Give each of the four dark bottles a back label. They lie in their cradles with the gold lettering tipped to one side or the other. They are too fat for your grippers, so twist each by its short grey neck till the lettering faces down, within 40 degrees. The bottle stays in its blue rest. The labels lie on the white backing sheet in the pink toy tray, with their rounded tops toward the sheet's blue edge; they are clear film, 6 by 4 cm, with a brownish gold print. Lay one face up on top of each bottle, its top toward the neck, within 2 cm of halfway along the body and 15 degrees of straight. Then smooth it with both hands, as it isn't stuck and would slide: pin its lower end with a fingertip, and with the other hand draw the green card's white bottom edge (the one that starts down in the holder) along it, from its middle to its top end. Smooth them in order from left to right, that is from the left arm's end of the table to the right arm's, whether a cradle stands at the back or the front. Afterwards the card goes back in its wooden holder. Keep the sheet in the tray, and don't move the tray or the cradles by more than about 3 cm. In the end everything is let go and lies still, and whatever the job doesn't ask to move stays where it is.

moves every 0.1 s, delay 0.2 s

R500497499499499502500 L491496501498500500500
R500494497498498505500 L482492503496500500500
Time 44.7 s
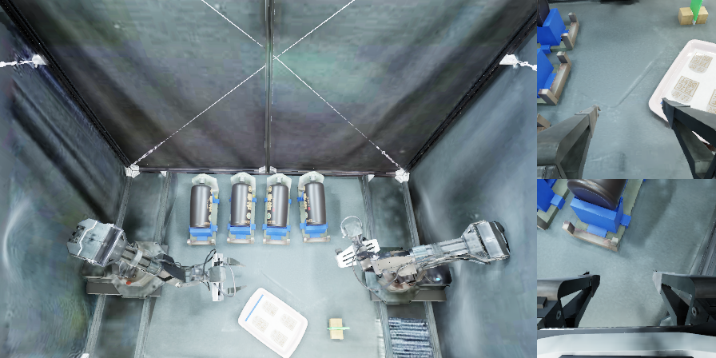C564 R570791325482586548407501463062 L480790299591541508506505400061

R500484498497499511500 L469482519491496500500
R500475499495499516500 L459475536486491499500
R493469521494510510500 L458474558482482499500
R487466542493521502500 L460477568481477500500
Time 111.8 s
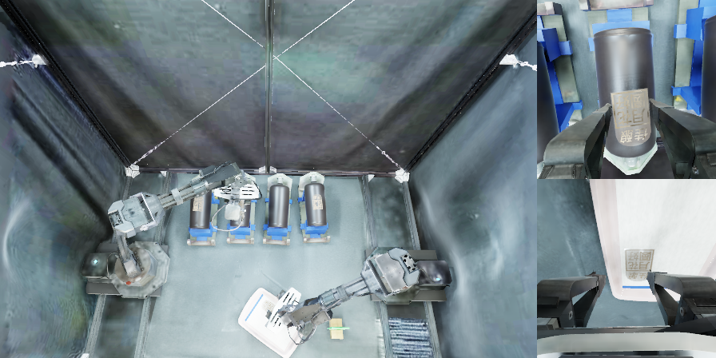C564 R503810278476595522559496580048 L473777361497600492400498505035

R498494496 L502499499
R498495498
R499496500
R499497500
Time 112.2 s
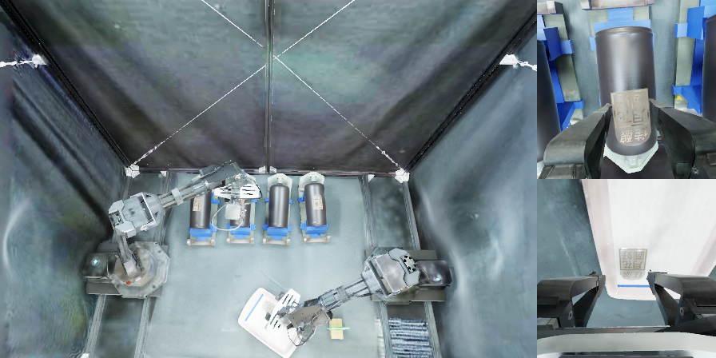C564 R502809277475595521559498581048 L473777362498600492400498505035

R500497500
hold
hold
hold
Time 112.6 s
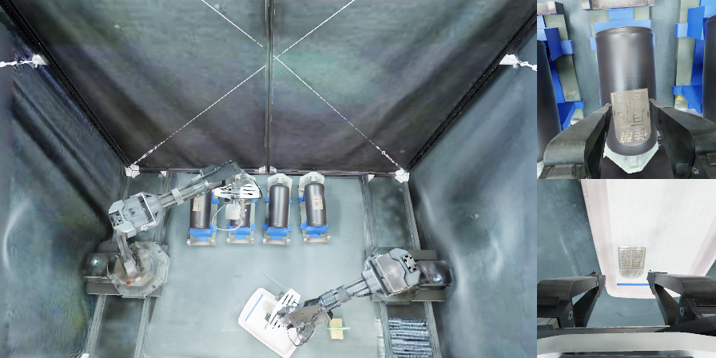C564 R502808276475595520559498581048 L473777361498600492400498505035

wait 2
R498501499 L500500498
R495501497 L499500497
R495501498 L498501496
R498503498 L497501497
R500509499 L497502497
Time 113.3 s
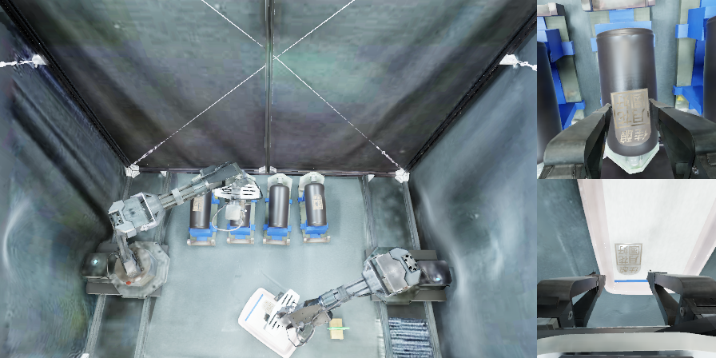C564 R501806276473594520559500581048 L474777361498600492400498506035

R500512500 L497502498
R501518500 L497506500
R501523500 L497510501
R502525501 L496514502
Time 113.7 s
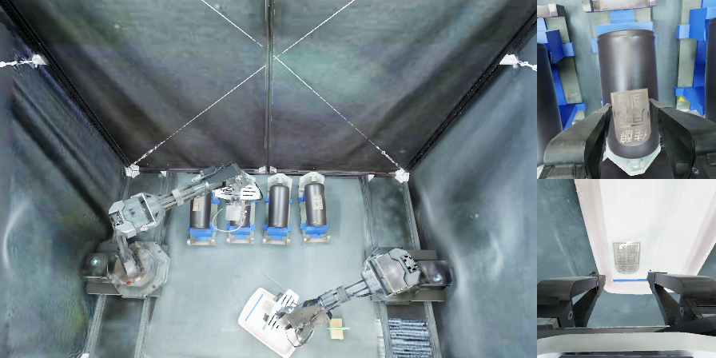C564 R500808275473594520559500581048 L474778361498600492400499506035

R504525502 L496516503
R505521502 L496515503
R505518502502499498500 L495513503
R506515502 L495510503
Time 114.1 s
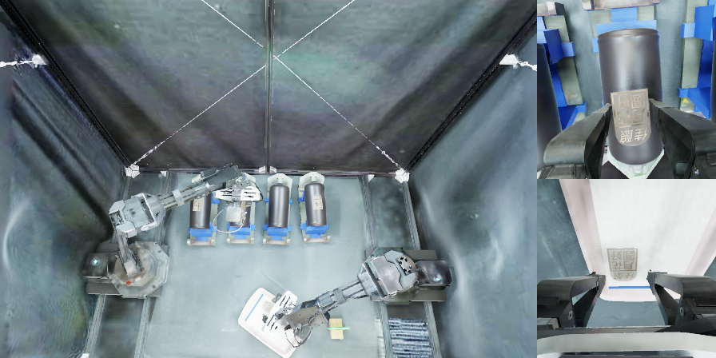C564 R499812275472594519559501581048 L474781361499600493400500507035

R506513502 L494507502
R506512501501500497500 L494505502
R506511502501500497500 L495505502
R506510502 L495505502
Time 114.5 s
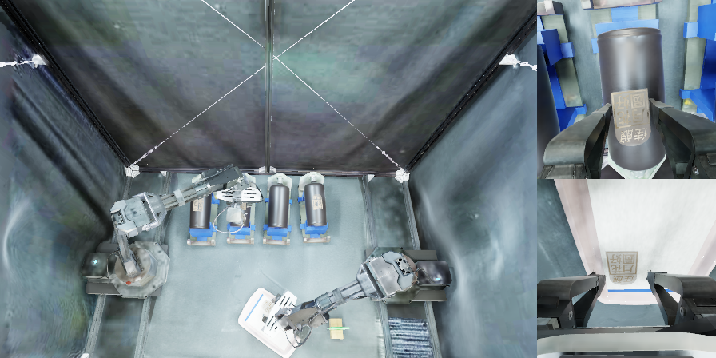C564 R499813275472594520558500581048 L474782361499600493400499507035

R506510502 L495505502
R505508503 L495503501
R503505501 L497502501
R502503501 L498501501
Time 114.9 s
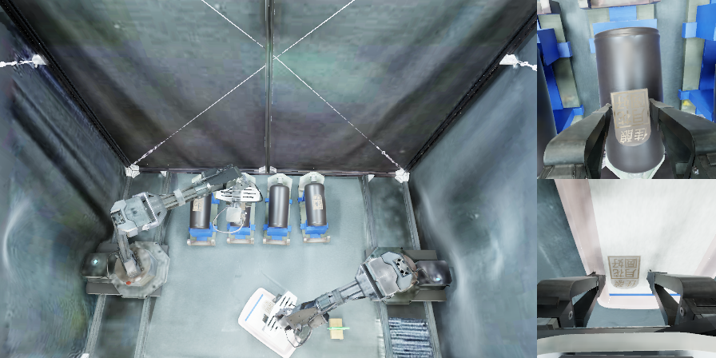C564 R500815275473594520558499581048 L474783362498600492400499506035

R502503501 L498501500
R502503501 L498501500
R502503501
R502503501500500499483 L499500500499499501514
R501502501500500500483 L499500500499499501513
R501502501500500499490 L500500501500500500509
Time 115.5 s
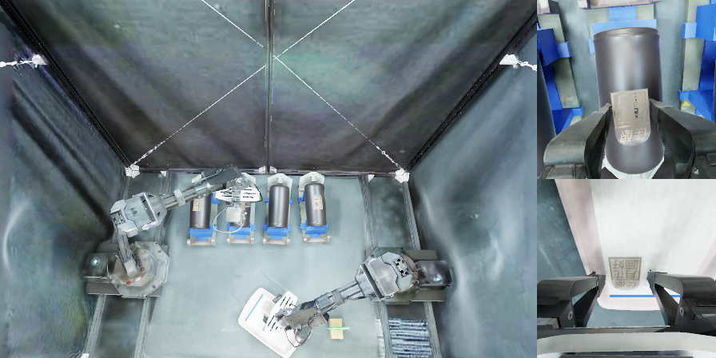C564 R500815275473594520558499581042 L473783361498600491400498506039

R501502501 L502499499
R502503501 L503499500
R502503501 L502499499
R501502501500500499507 L502498499
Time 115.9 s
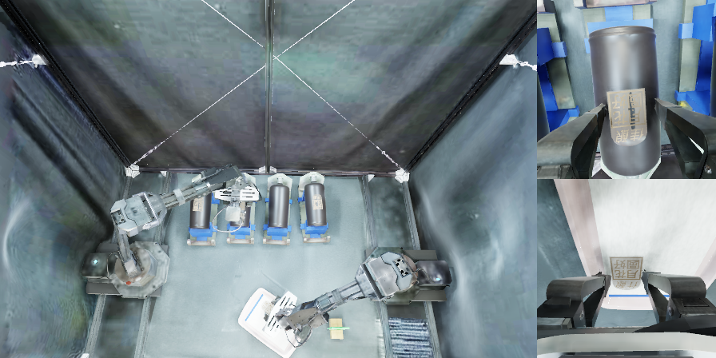C564 R500815275473594520558499582035 L472784362497600491400498505047

R501502501 L502497499
R502503501 L502491497
R502503501 L501484495
R502501501 L497467490503488496500
R501500501 L492451485506477492500
R502491501 L482451480507468491500
R502482502 L475461477505464492500
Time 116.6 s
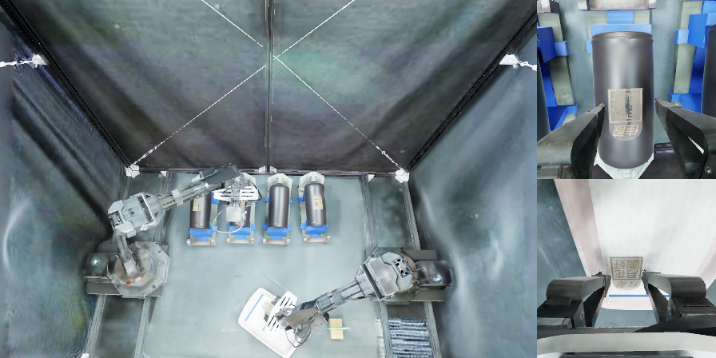C564 R500815275473594520558499582035 L472778360499600492400499496047

R502459514500505504500 L471471479503461492500
R499436526499509509500 L469476481502461491500
R500430546500515511500 L470480481501461490500
R502437563502520509500 L470483482500461490500
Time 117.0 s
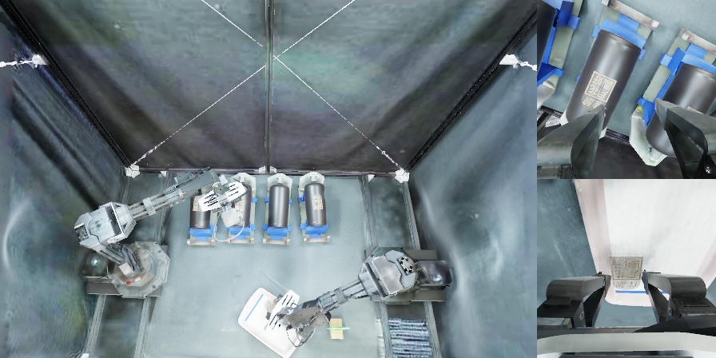C564 R502809277474594521559498580035 L463764353510599501413509451047

R503446573504523508500 L471486482499462489500
R505451576504524507500 L471487483498462488500
R506456579505525506500 L471488483497463486500
R507458580505527506500 L471489483497463485500
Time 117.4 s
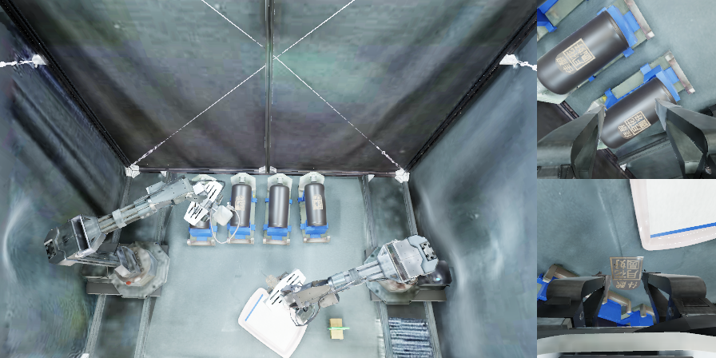C564 R504790297472591531576501565035 L452758347521597508450518415047

R505459580506528506500 L470489483496464483500
R503457579506528507500 L470491483495465482500
R504461581506528506500 L469493483494467480500
R505464582506529506500 L467496482494468479500
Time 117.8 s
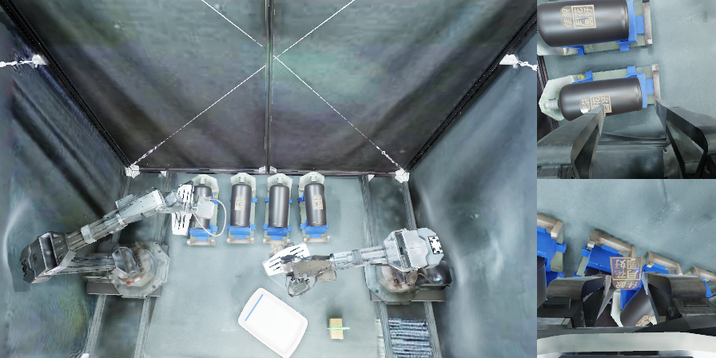C564 R508780324481588545593500538035 L441753341534593517499518402047

R505480579506527503500 L476507488493473486500
R504494575505525501500 L486518493492479493500
R502505553503517498500 L496520498493487499500
R500510534502511497500 L502515501495493501500
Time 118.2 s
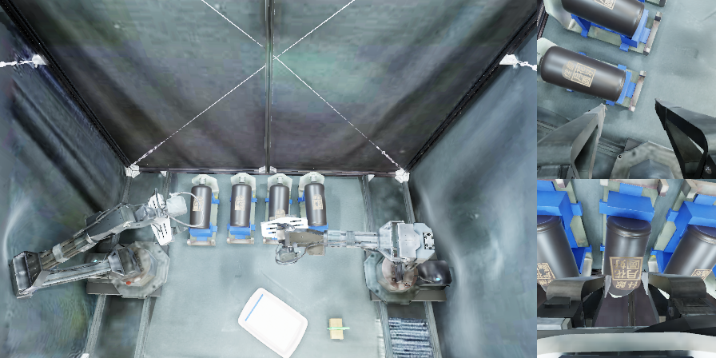C564 R511773350496584554600501506035 L431751336546585525539506408047

R497505516502505499500 L503510502497497502500
R496498508 L503507503
R496492505501501503500 L503506503
R496491504501501503500 L503505503
